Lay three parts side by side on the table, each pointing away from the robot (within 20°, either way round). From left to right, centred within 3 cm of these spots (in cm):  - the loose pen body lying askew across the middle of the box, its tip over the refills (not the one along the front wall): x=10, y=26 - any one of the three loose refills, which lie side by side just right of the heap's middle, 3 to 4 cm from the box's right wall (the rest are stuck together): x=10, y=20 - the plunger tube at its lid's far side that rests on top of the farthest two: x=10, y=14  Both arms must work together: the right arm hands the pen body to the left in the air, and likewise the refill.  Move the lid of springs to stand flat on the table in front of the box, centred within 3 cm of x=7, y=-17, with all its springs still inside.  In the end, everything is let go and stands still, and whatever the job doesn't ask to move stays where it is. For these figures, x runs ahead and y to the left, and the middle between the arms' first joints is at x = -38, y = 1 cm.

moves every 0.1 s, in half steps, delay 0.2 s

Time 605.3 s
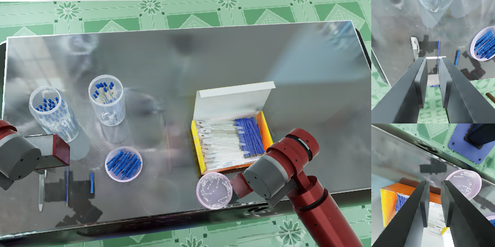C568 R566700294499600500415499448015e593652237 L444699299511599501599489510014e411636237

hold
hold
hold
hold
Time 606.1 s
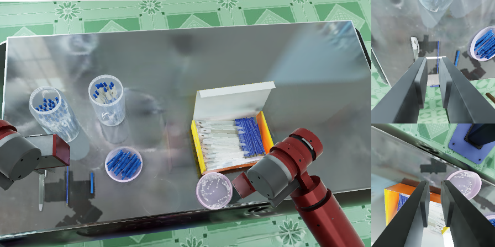C568 R566700294499600500415499448015e593652237 L444699299511599501599489510014e411636237

hold
hold
hold
hold
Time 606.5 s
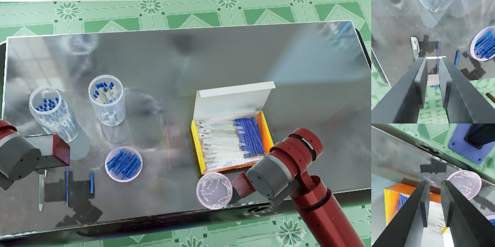C568 R566700294499600500415499448015e593652237 L444699299511599501599489510014e411636237

done
